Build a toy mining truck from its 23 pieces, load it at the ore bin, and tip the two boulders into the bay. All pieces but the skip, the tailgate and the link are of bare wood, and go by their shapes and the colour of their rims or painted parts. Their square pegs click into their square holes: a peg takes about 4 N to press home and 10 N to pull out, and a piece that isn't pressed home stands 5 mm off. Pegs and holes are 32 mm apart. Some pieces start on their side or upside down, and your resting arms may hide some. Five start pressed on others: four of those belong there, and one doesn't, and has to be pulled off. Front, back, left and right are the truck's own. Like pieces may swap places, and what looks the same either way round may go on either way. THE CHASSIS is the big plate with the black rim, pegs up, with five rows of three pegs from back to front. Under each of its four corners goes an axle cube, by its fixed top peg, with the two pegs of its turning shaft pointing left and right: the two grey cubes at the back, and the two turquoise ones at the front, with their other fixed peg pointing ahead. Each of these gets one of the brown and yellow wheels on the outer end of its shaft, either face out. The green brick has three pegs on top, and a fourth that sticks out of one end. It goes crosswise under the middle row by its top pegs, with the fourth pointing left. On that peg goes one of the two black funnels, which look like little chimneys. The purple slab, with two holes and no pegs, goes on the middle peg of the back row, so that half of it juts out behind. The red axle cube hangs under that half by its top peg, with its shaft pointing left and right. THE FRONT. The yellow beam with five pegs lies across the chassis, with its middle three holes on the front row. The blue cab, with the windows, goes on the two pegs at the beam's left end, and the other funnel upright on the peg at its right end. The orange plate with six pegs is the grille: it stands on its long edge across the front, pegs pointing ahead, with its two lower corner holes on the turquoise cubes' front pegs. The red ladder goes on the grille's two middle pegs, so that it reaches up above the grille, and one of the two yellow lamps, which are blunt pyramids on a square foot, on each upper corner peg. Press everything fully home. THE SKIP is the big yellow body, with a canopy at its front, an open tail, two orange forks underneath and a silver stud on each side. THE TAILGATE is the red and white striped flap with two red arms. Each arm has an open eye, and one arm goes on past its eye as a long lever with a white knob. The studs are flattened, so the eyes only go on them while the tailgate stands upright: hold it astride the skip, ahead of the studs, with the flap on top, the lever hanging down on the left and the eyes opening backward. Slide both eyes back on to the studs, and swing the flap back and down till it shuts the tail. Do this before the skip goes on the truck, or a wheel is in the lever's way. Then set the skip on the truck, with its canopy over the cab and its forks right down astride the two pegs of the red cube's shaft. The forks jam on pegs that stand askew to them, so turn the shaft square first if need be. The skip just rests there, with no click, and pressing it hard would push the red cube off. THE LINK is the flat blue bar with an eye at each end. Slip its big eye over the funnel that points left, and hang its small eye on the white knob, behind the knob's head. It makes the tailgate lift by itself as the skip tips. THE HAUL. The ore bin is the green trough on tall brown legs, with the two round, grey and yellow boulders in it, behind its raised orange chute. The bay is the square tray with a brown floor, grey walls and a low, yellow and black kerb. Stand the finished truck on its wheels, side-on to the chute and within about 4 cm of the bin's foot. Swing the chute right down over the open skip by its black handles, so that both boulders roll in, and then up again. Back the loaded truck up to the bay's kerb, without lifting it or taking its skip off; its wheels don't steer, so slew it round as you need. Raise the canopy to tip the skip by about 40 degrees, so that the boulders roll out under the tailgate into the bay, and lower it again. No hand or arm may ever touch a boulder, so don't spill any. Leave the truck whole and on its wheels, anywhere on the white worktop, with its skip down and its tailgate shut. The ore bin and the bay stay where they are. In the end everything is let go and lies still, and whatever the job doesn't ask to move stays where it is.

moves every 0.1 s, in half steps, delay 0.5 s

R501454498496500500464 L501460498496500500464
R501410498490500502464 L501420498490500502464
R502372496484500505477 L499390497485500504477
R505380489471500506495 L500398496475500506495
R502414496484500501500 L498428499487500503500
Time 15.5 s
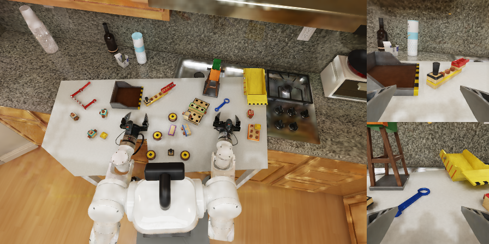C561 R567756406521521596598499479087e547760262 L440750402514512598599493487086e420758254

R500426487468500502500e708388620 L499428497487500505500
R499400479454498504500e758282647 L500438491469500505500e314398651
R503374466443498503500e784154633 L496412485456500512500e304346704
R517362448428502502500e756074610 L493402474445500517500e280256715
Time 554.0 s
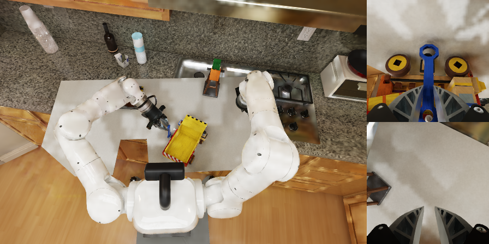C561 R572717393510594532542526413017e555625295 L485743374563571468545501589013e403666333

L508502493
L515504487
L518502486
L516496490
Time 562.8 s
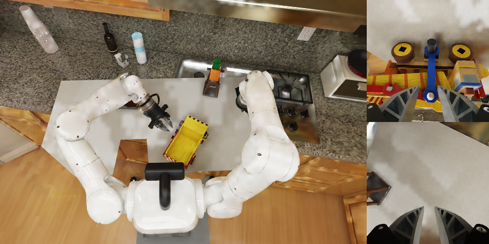C561 R572717393510594532542526413017e555625295 L487734371561572467546502589025e404662332

R537506438499508506520 L515466547519494494500
R522512437497512510500 L522466551521494493500
R509516436497516514500 L529470559521492493500
R504518437497518514500 L533470556521492495500
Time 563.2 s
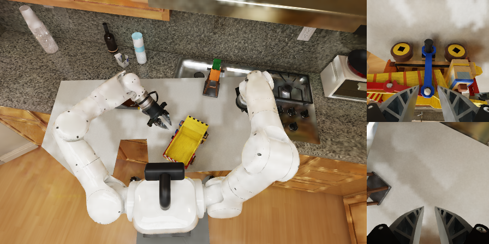C561 R572717392510594532541526413023e556625294 L486733373562572468545501589025e404661331

R493518445496518513500 L534470557521492495500
R484520452495520515500 L533468559522492495500
R481520457495520515500 L532470558522494495500
R479520461496520513500e486496484 L533468556521494495500
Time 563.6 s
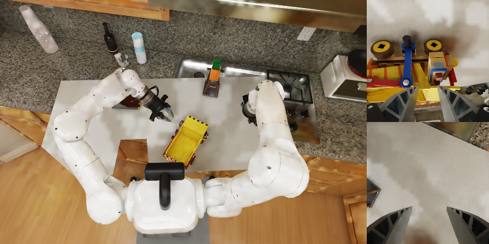C561 R578718382508595531535527410049e558625286 L489728381566572478541489590025e404660330

R473520464496520513500e484496488 L533470559521492495500
R473520469494518513500 L532472558520492496500e527484504
R470520470493518514500 L533470556521494497500e531484504
R468520471493520514500 L531470560523492498500
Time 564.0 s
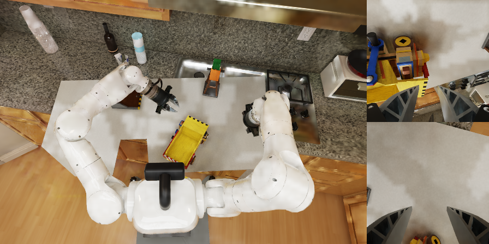C561 R576722370501596528518527405049e559625278 L497722394570571495535473590025e407658331

R469520472494520513500 L529472559521492497500
R467518472494520513500 L533470556519492498500
R463520475494520513500 L533468559521492497500
R465520476492518512500 L532472558521492497500
